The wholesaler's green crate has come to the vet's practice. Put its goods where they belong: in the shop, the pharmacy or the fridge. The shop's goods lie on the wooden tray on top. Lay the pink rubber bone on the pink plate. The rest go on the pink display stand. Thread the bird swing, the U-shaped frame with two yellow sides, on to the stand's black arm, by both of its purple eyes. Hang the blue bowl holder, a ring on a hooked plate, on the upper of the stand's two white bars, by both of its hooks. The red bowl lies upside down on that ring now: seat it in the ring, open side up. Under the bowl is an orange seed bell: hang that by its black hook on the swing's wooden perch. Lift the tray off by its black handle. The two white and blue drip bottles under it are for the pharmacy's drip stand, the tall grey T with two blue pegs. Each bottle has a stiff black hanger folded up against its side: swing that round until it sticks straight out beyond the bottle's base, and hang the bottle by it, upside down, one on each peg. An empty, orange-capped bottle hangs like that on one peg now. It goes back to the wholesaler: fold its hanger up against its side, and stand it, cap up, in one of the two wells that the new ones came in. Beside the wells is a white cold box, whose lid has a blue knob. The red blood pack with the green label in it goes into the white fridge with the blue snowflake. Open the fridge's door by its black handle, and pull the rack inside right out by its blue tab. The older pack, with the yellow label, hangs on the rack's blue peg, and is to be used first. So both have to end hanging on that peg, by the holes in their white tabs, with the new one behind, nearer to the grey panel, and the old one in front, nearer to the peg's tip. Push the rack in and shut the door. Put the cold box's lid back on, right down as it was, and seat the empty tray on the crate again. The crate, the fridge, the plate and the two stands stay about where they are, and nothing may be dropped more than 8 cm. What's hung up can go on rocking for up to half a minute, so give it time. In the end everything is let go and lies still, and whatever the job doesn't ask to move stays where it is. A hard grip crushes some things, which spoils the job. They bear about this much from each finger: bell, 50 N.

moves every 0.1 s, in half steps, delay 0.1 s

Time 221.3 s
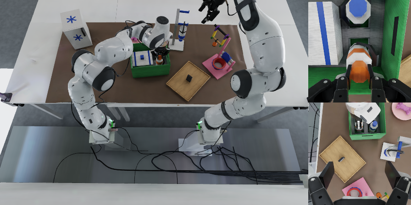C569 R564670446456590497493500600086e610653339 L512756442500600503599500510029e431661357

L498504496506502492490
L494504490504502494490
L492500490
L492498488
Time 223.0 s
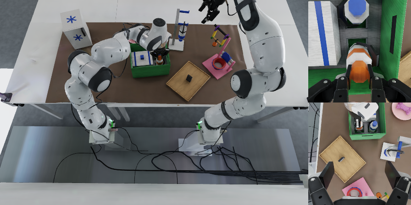C569 R564670446456590497493500600086e610653339 L512757441504600505599495510029e428660355

L502502506
L502502506
L502502506
L502502506
L502502506
L502500506
L502498506
L500498504
hold
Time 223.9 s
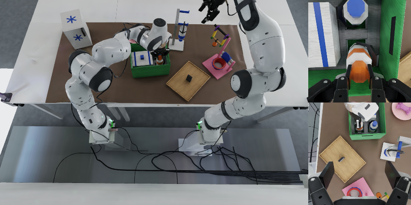C569 R564670446456590497493500600086e610653339 L512757442504600505599495509029e428660355

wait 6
L498508496
L498518496
L498526496
L498532496
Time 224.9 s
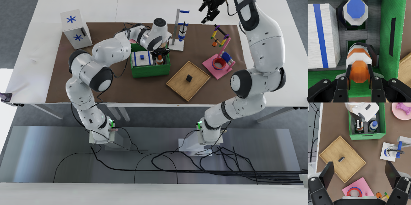C569 R564670446456590497493500600086e610653339 L512757442504600505599496509029e429660355

L498532496
L498530496
L498528496
L496526494
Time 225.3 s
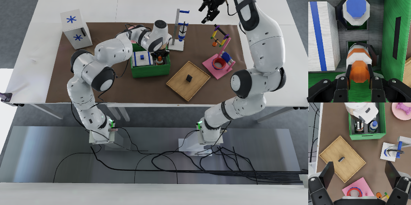C569 R564670446456590497493500600086e610653339 L512762442502600505600497509029e430661356

L496524494
L496518494
L498512494
L498508494
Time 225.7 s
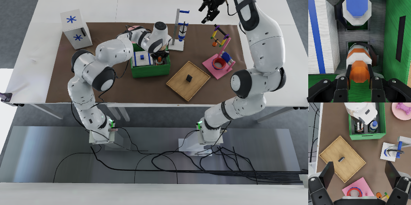C569 R564670446456590497493500600086e610653339 L512764442502600505600497509029e431661356

L498506494
L498506494
L498506494
L498506494
L498502494
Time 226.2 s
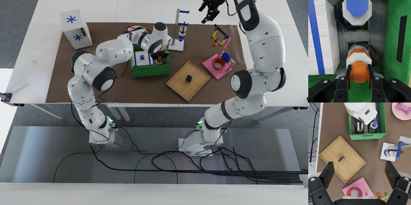C569 R564670446456590497493500600086e610653339 L512765442503600505600497509029e431661356

L500498494
L500496494
L500496494
L500496494
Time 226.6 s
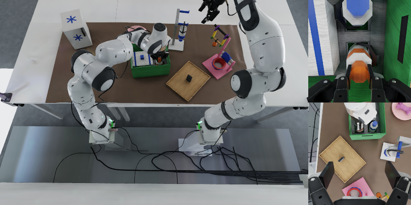C569 R564670446456590497493500600086e610653339 L512765442503600506599496509029e430661356

L500496494
L500496496
L502496496
L502498496
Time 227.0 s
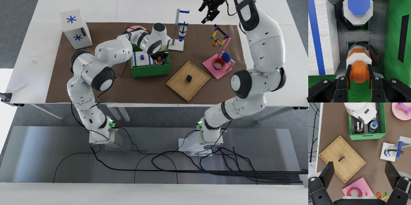C569 R564670446456590497493500600086e610653339 L511765442504600506599496509029e430661356

hold
hold
hold
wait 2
L500500500498500502523
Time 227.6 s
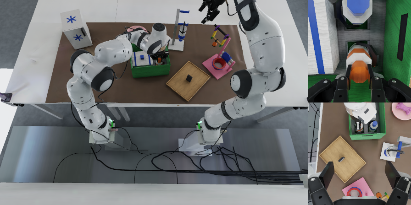C569 R564670446456590497493500600086e610653339 L512765442504600505599495509029e430661356

L500500500498500502523
L500500500498500502523
L500500500498500502514
hold
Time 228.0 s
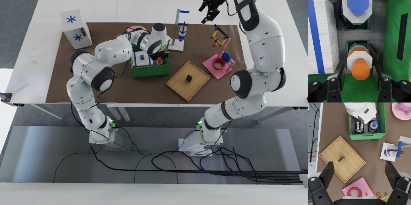C569 R564670446456590497493500600086e610653339 L512765442504600505599495509052e430661356

hold
hold
L502500504
L502500504
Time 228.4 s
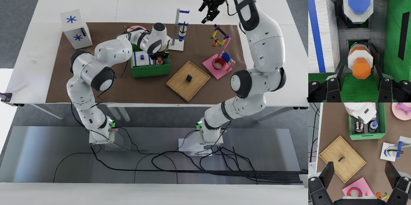C569 R564670446456590497493500600086e610653339 L511764441504600505599496509052e430661356

L502502504
L502504504
L502504504
L502464504
L502424506
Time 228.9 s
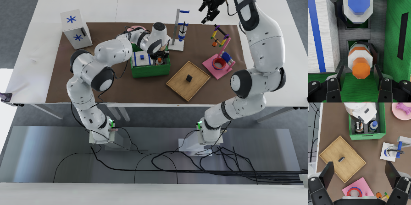C569 R564670446456590497493500600086e610653339 L511764441504600504599496509052e430661356

L499408526500514500500
L494408544500524502500
L488438564500536504500
L487468577498542504500
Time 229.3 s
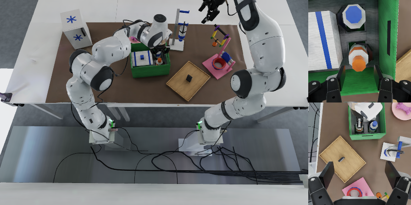C569 R564670446456590497493500600086e610653339 L511750446503600504600497499052e429661357

L495496582498542504500
L501514580498538506500
L507520572498532506500
L512518550500522506500
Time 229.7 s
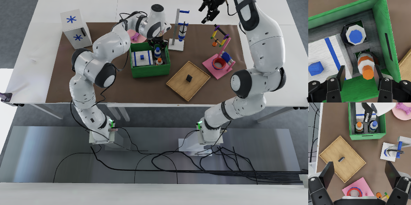C569 R564670446456590497493500600086e610653339 L508748456503600502598498480052e431663361

L511512540500518504500
L509506534500516504500
L505502532500514502500
L503502532500512502500
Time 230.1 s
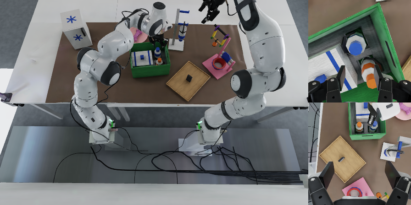C569 R564670446456590497493500600086e610653339 L509750461501600501595500469052e435667366

L501504530500510502500
L501506528500510502500
L503506528500510502500
L503506526500508502500
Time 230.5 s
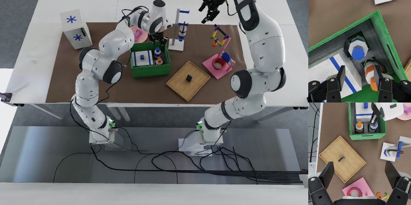C569 R564670446456590497493500600086e610653339 L508750464500600501593500463052e436669368

L505506520500538502500
L504506514500568502500
L504506510500600502500
L500506510502620502500
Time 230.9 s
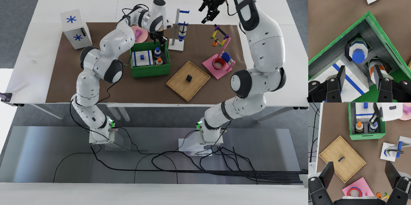C569 R564670446456590497493500600086e610653339 L509750466501600500582499442052e437670370

L498504512502630504500
L494504512504634504500
L495504514506638506500
L495504514506638506500
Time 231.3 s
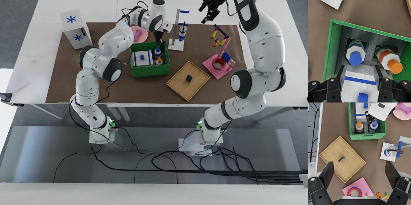C569 R564670446456590497493500600086e610653339 L509750465502600498526497403052e435670372

L495504514506638506500
L493502514506638506500
L493504514508640506500
L495504516508640506500
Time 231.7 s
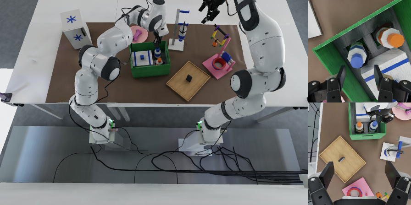C569 R564670446456590497493500600086e610653339 L509750465502600498453499412052e433670373

L495504514506632506500
L496506514506622506500
L496506514506598506500
L497506516506578506500
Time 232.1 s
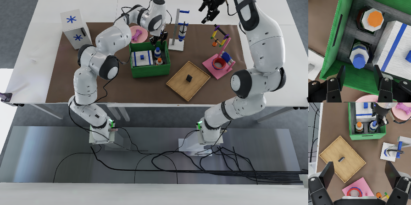C569 R564670446456590497493500600086e610653339 L509750466501600498408501462052e432670374

L496506514506548506500
L496504514506524506500
L496504514506510506500
L496504514506504506500
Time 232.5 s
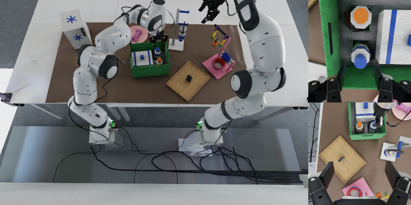C569 R564670446456590497493500600086e610653339 L509750466501600498401501487052e431670375

L495504514506502506500
L495504516506502506500
L496504514504500504500
L500504510
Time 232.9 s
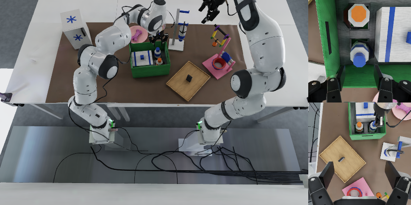C569 R564670446456590497493500600086e610653339 L508750466500600500401500489052e432671375

L502502506
hold
hold
hold
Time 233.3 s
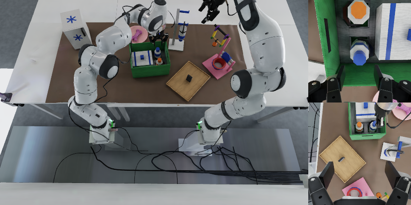C569 R564670446456590497493500600086e610653339 L509751468499600500401499489052e432671376

hold
hold
hold
L498522498
L498544498
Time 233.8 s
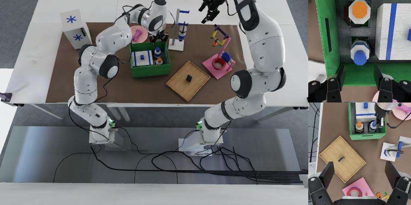C569 R564670446456590497493500600086e610653339 L509750468499600500401499488052e432672376

L498566498
L498580498
L498576498
L498566498
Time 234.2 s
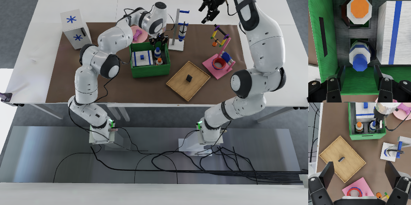C569 R564670446456590497493500600086e610653339 L509758468498600499401498488052e433673377

L498540496
L498520496
L496508496
L496502498
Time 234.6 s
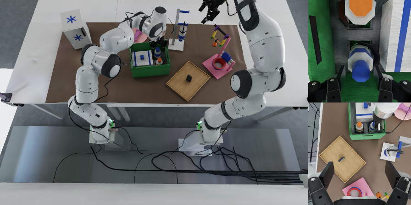C569 R564670446456590497493500600086e610653339 L509765468498600499401498488052e434674379

L496502498
L494502496
L494500494504498500460
L494496492502498500460
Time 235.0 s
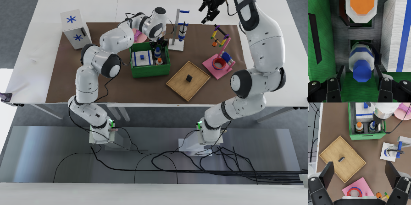C569 R564670446456590497493500600086e610653339 L509766468499600500401499488051e433674378

L494494492502500500460
L496494494500500500467
L498494498500500500471
L500496502500500500471
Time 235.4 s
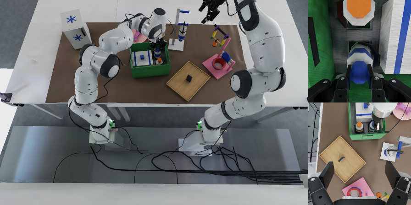C569 R564670446456590497493500600086e610653339 L508765467499600501401499487029e433673377

L502498504500500500471
L502500504
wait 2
L502500504
L502470504
L502440504
L502414502
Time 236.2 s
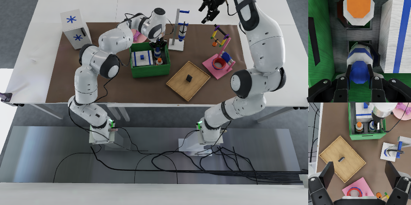C569 R564670446456590497493500600086e610653339 L508764467499600501401499487029e432672377

L500398498
L500392496
L500396494
L502400496
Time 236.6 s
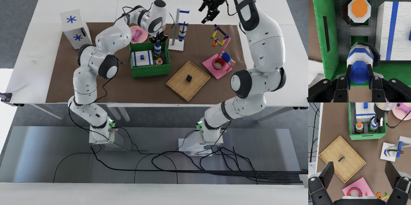C569 R564670446456590497493500600086e610653339 L508750468499600502401499487029e431670375

L502404496
L504406498
L502406496496492498490
L500404494494484496490
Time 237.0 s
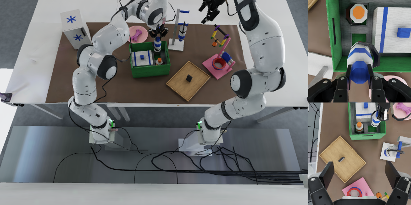C569 R564670446456590497493500600086e610653339 L508735467499600502401499486029e431670374

L502418492494480494490
L502434486492470492490
L501448482490460488490
L501460476487454484490
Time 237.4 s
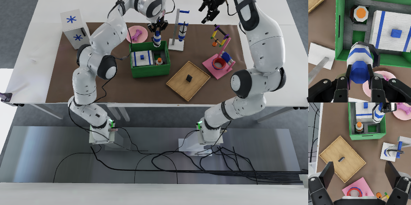C569 R564670446456590497493500600086e610653339 L507722468500600503403501474029e431669374

L499464472487450482490
L495466470487448484490
L491468468487448484490
L491470466487448484490
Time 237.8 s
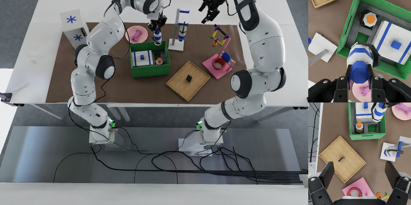C569 R564670446456590497493500600086e610653339 L506716466507600501416507446029e428667372

L489472466489448484490
L491472468489448482490
L493472468489448482490
L495472468489448482490
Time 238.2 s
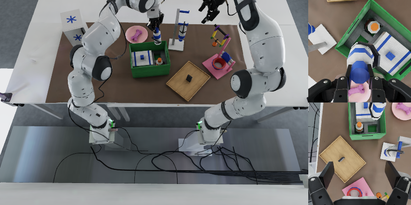C569 R564670446456590497493500600086e610653339 L505712464512599500432509427029e425665369

L495472470489448482490
L497474470487448482490
L499474472487448480490
L501472472485448481490
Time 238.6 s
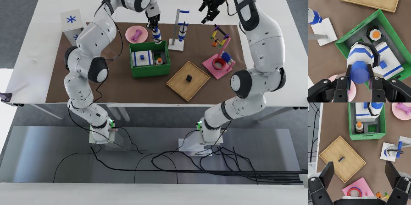C569 R564670446456590497493500600086e610653339 L503707461518598501455509411029e422661364

L501472472485448481490
L503470472483450481490
L503470474483450481490
L505470474481450481490
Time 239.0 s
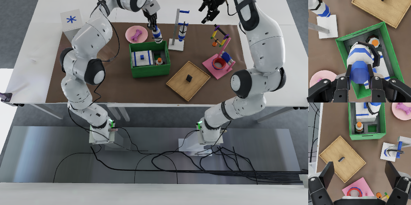C569 R564670446456590497493500600086e610653339 L503702458524597501482506402029e419659360

L507470476481450481490
L507470476481450481490
L509468476481450481490
L509468474479450479490
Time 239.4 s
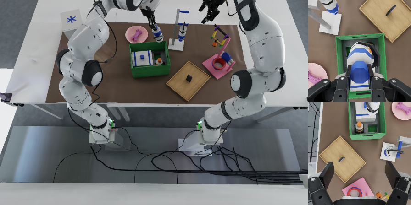C569 R564670446456590497493500600086e610653339 L503698456530595501509498400029e417658357

L509468474479450479490
L509468474479452479490
L509468476479452481490
L509466476477452481490
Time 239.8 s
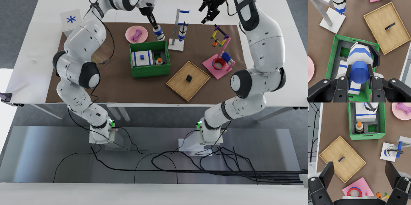C569 R564670446456590497493500600086e610653339 L503693454537593501534488407029e415656354

L511466476475452481490
L513466476475452479490
L515466477475452479490
L515466477473454479490
